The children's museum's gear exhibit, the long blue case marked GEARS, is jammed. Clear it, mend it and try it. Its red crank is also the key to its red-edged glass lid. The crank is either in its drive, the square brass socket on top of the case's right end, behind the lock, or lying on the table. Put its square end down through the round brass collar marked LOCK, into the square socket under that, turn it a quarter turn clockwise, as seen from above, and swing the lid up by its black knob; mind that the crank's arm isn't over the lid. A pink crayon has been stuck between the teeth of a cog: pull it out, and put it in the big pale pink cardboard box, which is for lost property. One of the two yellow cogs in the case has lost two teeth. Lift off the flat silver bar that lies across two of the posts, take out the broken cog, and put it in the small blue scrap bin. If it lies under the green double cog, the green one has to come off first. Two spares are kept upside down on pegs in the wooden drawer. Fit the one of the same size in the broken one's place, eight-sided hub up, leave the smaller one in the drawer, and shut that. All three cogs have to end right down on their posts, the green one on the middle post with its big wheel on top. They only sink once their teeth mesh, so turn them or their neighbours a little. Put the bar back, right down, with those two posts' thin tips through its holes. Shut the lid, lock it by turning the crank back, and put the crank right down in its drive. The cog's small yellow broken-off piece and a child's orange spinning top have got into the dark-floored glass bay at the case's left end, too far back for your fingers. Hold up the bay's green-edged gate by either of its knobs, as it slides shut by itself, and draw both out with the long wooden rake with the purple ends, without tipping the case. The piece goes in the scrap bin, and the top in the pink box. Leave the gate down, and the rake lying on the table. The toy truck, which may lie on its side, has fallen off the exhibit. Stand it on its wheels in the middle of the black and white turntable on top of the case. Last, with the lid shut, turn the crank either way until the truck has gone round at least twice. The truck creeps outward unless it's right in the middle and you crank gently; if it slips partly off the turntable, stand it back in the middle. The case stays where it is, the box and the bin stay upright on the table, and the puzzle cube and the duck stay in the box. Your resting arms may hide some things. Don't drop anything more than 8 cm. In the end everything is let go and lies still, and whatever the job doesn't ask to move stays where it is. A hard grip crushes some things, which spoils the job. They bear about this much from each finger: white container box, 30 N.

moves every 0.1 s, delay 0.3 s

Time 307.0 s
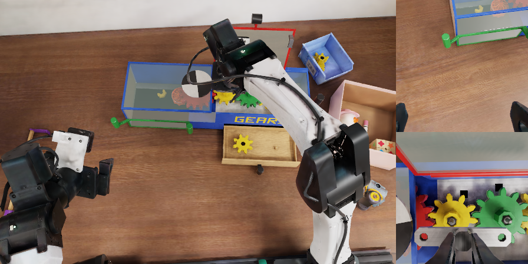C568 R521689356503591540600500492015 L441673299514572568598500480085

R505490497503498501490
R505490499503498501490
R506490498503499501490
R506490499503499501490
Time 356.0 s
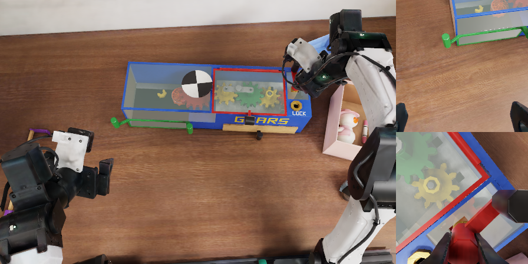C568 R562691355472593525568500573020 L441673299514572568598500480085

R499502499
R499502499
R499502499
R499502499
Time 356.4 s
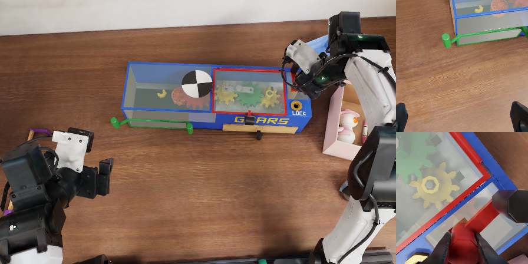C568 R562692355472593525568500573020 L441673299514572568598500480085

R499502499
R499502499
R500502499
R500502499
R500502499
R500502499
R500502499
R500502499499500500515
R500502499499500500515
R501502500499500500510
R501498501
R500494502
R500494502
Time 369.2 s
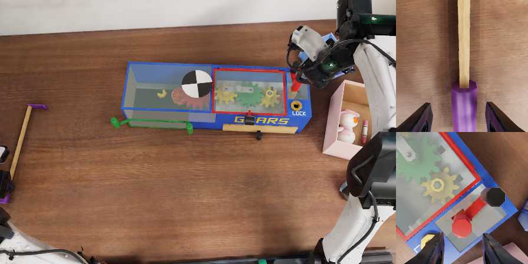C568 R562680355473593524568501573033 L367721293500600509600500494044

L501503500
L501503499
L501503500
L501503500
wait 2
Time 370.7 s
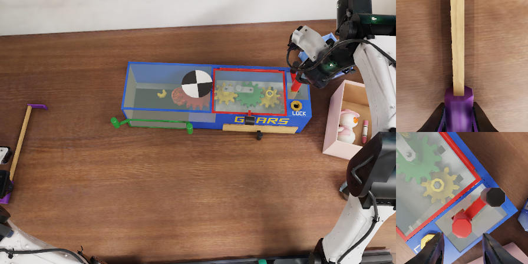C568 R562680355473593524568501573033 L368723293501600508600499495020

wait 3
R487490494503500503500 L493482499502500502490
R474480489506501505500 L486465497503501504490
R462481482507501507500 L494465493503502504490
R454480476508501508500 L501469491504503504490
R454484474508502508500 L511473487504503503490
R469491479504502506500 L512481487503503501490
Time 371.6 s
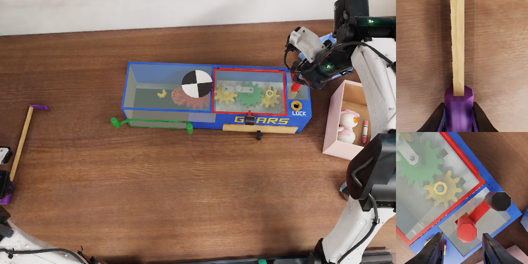C568 R559680354471592526568501573033 L369721292504600506600497494020

R471495478503503505500 L519484487504505502490
R469497479505505505500 L525484486506507503490
R465496476505504505500 L528483486507508504490
R464494475505505505500 L527482488508510505490
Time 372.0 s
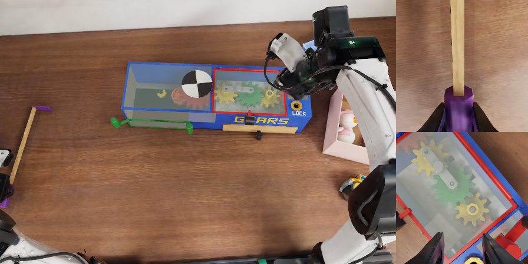C568 R546677349466588533568499574033 L373717289504600506599497490020

R466494476505505505500 L530484487507511504490
R465496475505505506500 L534486485505511503490
R466497475505505506500 L534487484505511502490
R467497476504506506500 L533488483504510502490
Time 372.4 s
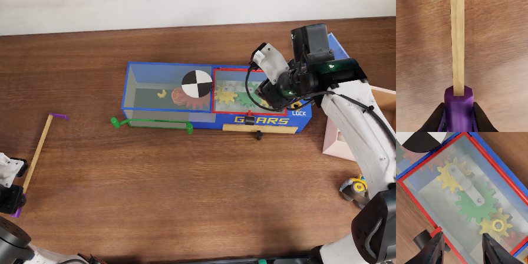C568 R532676342461583539568498573033 L385715281504600508598498481020

R468497477504506505500 L535490482504510501490
R478497482503506504500 L527491488504508501490
R478498482504506504500 L528493491503507500490
R475497481505506505500 L530494493504507501490
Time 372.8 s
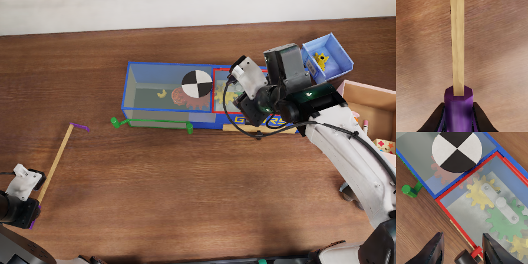C568 R520676336456578544569498573033 L395714275504600508597499474020

R468497477505505506500 L536495491503507500490
R469502478505506506500 L537496494503505501490
R470508480505507507500 L537499497502504502490
R479510482504507505500 L531500499
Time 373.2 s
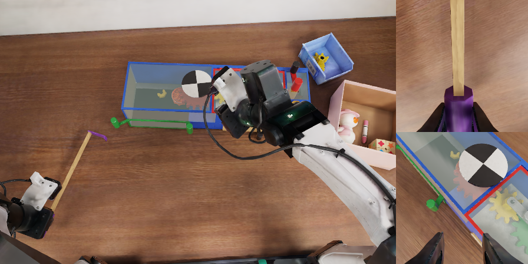C568 R508676330451573548570499572033 L406713270504600508594498466020

R492522487503507504500 L527500503502498502490
R501530494504507504500 L525501507502497502490
R506537495503506503500 L524501508503497502490
R506535494501505501500 L520501506503496502490
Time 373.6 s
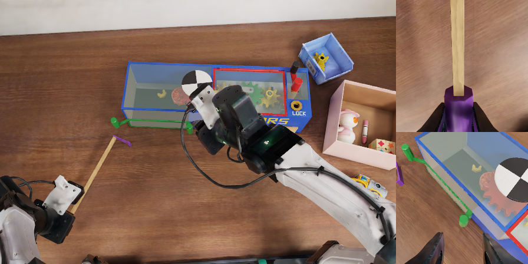C568 R497679325447567552570500571033 L416713270504600508591499459020

R504533495501503500500 L517501505502495502490
R504530497501503500500 L516502505501495502490
R504527497501502500500 L514502504501495501490
R505523497 L511502503502495501490
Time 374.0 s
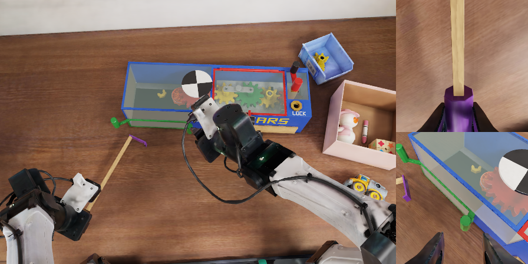C568 R497687325445561557573501568033 L425714271504600508590499457020

R505520497500502500500 L508501503502496501490
R505517497 L507500503502496501490
R505517497500501500500 L507500504502497501490
R505517497501501500500 L507501503502497501490
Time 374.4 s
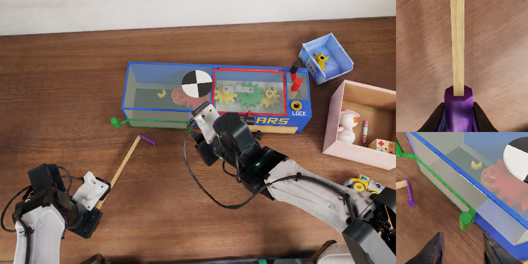C568 R496693325445559559573501568033 L430716272505600506590498457020

R506517497 L507501503502497501490
R507515496 L505501502502497501490
R506511497 L502500502502497501490
R505507497 L500499502502497501490
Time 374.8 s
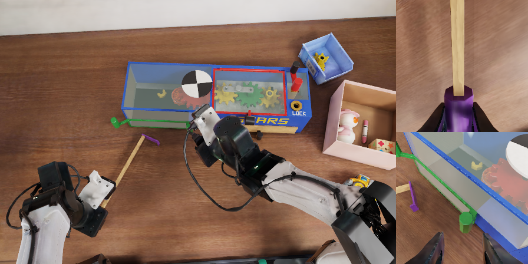C568 R496696326444556560573501568033 L433716273505600505590498458020

R505506497 L499499502502498501490
R506506497 L499499502502498501490
R506506497 L499499502502499501490
R505505498 L499499501
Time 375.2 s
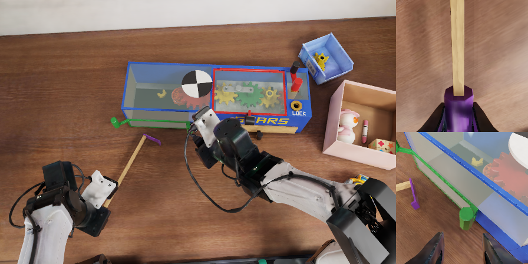C568 R496698325444557560573501568033 L434717273505600505591498459020

R503502499 L499499501
hold
hold
hold
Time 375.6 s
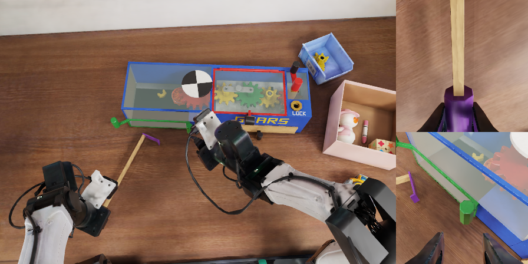C568 R497700324444558560573501568033 L434717273504600506591499459020

R500498501
hold
R494494510502501502500
R489490519504501503500
R489491519503500503500
R488496521502500502500
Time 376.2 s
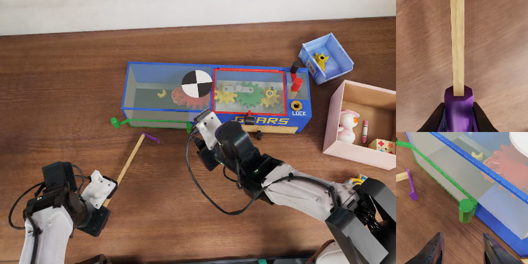C568 R497700324444558560574500568033 L434717273504600506591499459020

R489501521
R490503520
R492505514
R493504510500499500500
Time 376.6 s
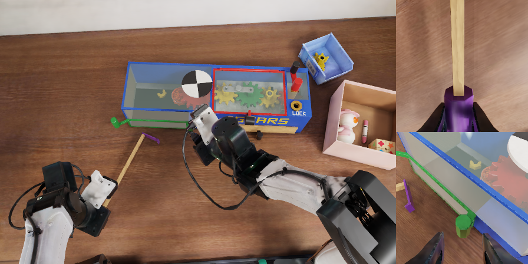C568 R494700329444555562574500567033 L434717273504600506591499459020

R493504508
R493504508
R493504507500499500500
R493503507
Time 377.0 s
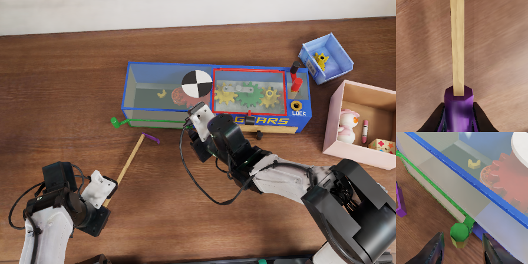C568 R493704331445557561574500567033 L434717273504600506591499459020

R492502507
R493501507500499500500
R493499506
R494496506
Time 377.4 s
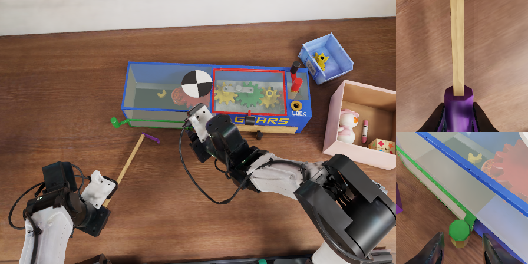C568 R493707331445558561574500567033 L434717273504600506591499459020

R494497505
R495498504
R495498504
R496498503
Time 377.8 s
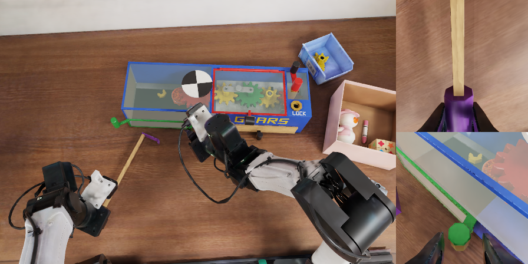C568 R492707332445558561574500567033 L434717273504600507591499459020

R497499502
hold
hold
hold
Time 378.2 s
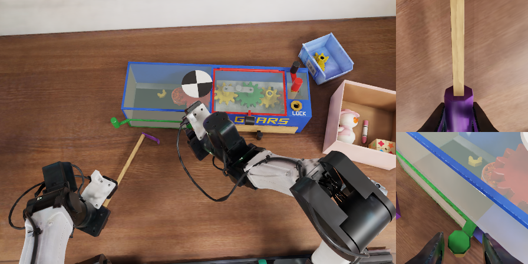C568 R491706333445558561574500567033 L434717273504600507591499459020

hold
R499500499500500501478
R500500499500500501478
R500500500500500501490
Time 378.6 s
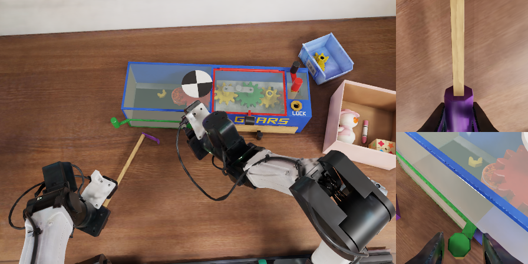C568 R491706333445558561574500567033 L434717273504600507591499459020

hold
hold
hold
R501500501501501500506
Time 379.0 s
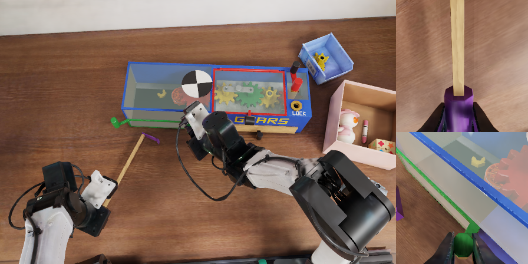C568 R491706333444558560573501568016 L434717273504600507591499459020

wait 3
R501491499 L505503500498498500490
R502483499 L509505501497497499490
R502480499 L509506500496496499490
R502476499 L509503502498495500490
R502475499 L510501506501494500490
R502475499502501502500 L510499508502494501490
R502479499502501502500 L506499504501494500490
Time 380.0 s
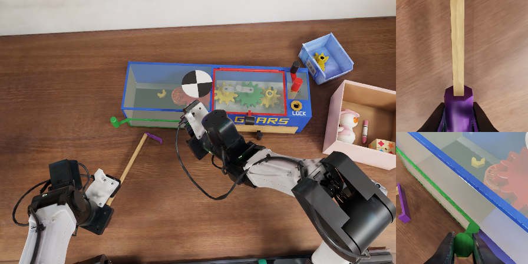C568 R491705333444558559573500568016 L436717274504600505592498460020

R502480499 L503499502500495500490
R502479499 L501499501500497500490
R502477499
R502477499
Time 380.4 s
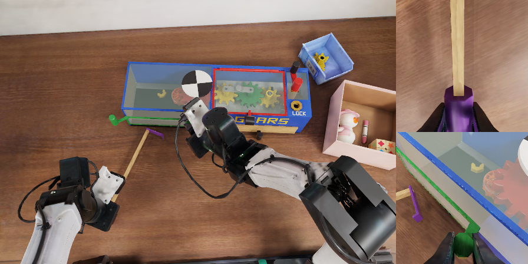C568 R491702333444558559573500568016 L439717276504600507593499464020

R502480499
R501482500
R500483501501501501500
R500484501
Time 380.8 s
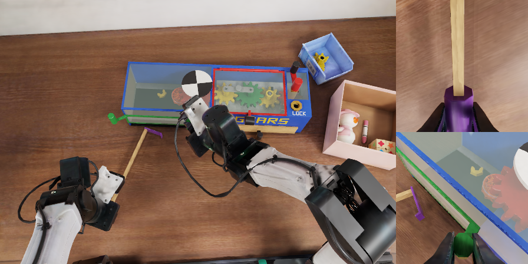C568 R491699333444558559573500568016 L439717276504600507594499465020

R500483501
R501484501
R501484501
R501484501
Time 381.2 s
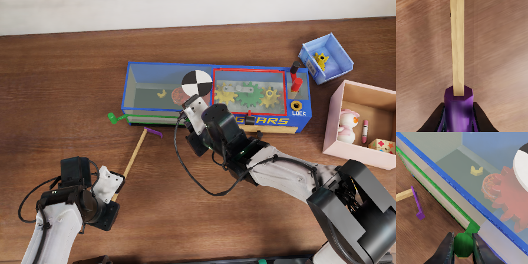C568 R491699333445559559573500568016 L439717276504600507594499466020

R501484501
R501485501
R501489501
R501494501
R500498501
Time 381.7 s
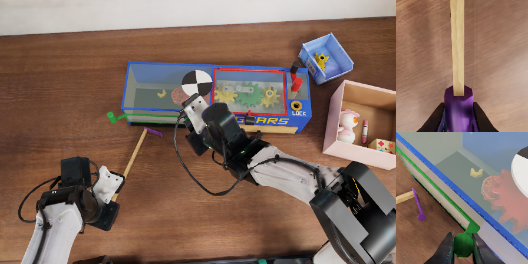C568 R491696333444558559573500568016 L439717276504600507594499466020

hold
hold
L500498504501500500490
L500497507502500500490
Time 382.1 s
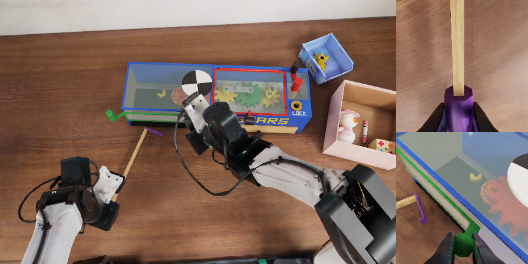C568 R491695333444557560573501568016 L439717276504600507594499465020

L500496509503499501490
L501496510503499501490
L500496512503498500490
L500495513503498500490
L500496512503498500490
L502498510
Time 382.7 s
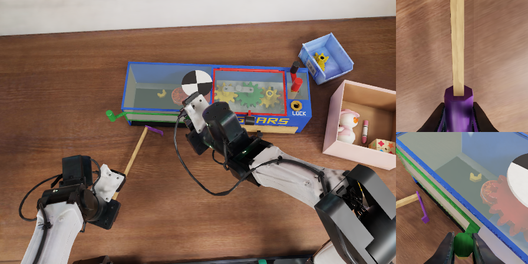C568 R491695333444557560573500568016 L440717277503600508594500465020

L503500510501498500490
L504501511501497500490
L503500512502496499490
L503498515503496499490
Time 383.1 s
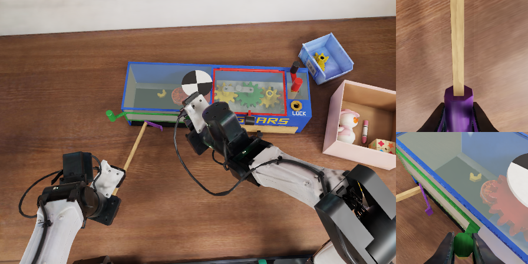C568 R491695333444557560573500568016 L440716280502599510594501466020

L503498517504495499490
L504497519504495499490
L504498515503496499490
L505498515503496499490
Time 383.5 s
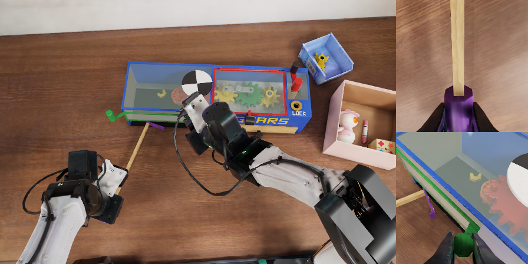C568 R491695333444557560573500568016 L441717280502600508594501466020

L505498515503496499490
L505499515503496499490
L504499514503496499490
L504501510501497499490
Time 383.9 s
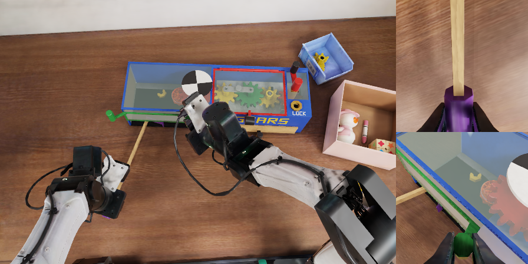C568 R491695333444557560573500568016 L442717283502600510595501469020

L505503506500497499490
L505506502499497499490
L505507500498497499490
L503507499498497499490
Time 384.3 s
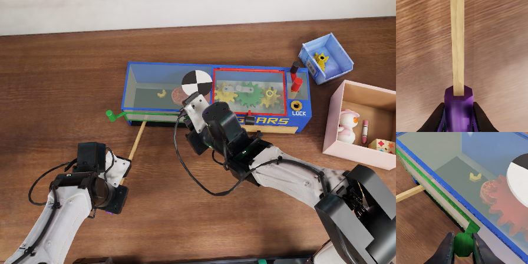C568 R491695333444557560574500568016 L444717286502599511596502471020

L502506498498498499490
L501504499
L501504499
L501504499
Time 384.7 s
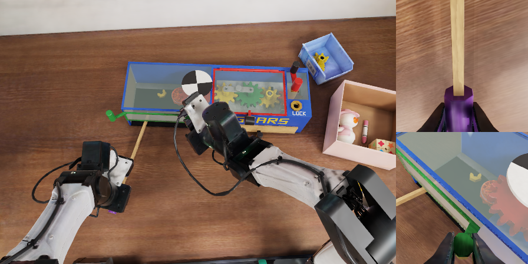C568 R491695333444557560574500568016 L445718286502599510596501473020

L501504499
L501503498
L501502498
L501502498
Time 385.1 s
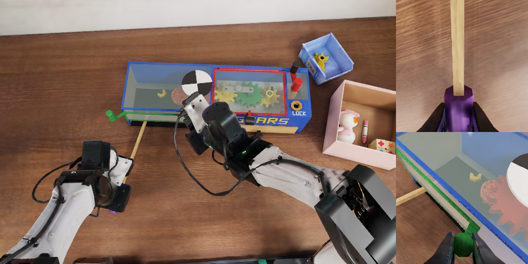C568 R491695333444557560574500568016 L445719286502600510596501474020

L500502498
L500502498
L500501497
L500501498
L500501498
L500501498
L500501498
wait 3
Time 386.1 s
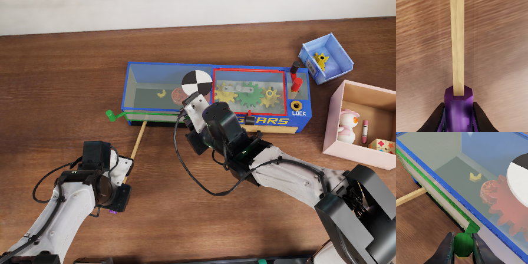C568 R491695333444557560574500568016 L445719286502600509597501474020

hold
L505498507500498500490
L509497514501496500490
L514494524501494500490
L516489536504492500490
L517489542505490500490
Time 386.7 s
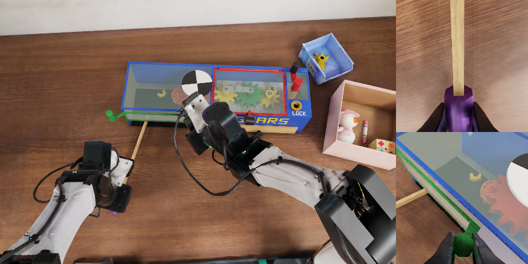C568 R491695333444557560574500568016 L446720285502600507597499474020

L517491542505489501490
L516493539504489501490
L513493536504490501490
L510493531504491502490
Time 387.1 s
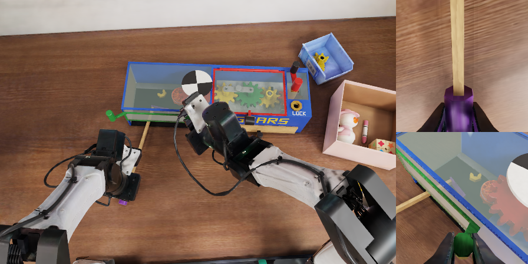C568 R491695333444557560574500568016 L451719293503600507598498478020

L505493524504494502490
L504493522504495502490
L504494521504495502490
L505494521504496503490
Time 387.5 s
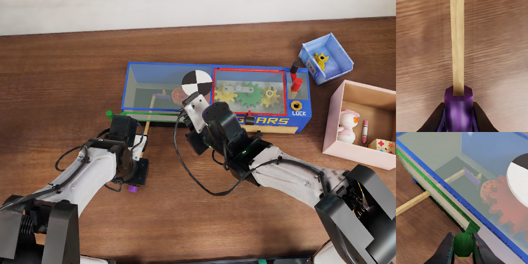C568 R491695333444557560574500568016 L455719301503600507599498486020

L504494520504496503490
L504494521504496503490
L503494520504496502490
L504494520504497502490
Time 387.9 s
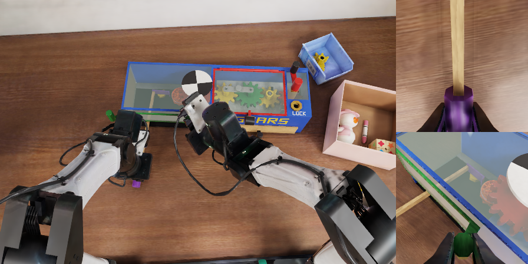C568 R491695333444557560574500568016 L457719304503600508599498489020

L502494517503498502490
L502493515503498502490
L500493513503498502490
L500494511503499502490
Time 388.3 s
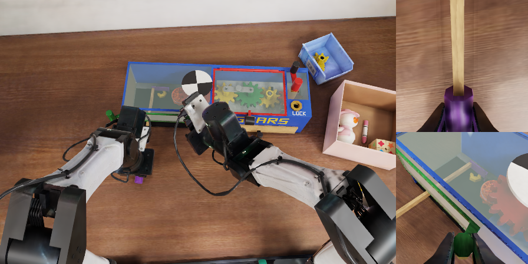C568 R491695333444557560574500568016 L458719307503600508600498491020

L500494510503499503490
L500494510503499503490
L499495508502499502490
L498498504
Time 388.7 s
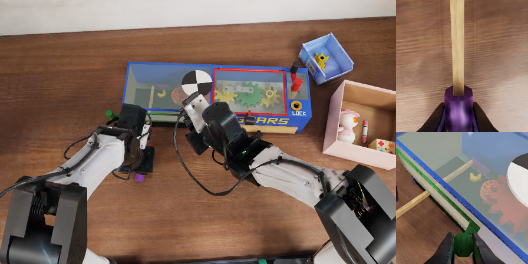C568 R491695333444557560574500568016 L459719308502600509600498492020

hold
hold
hold
hold
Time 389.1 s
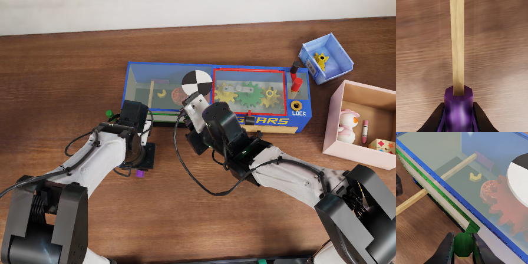C568 R491695333444557560574500568016 L459718310501599511600500493020

hold
L502501498498500499490
L504502497497501498490
L505503497496500497490
L506504496495500497490
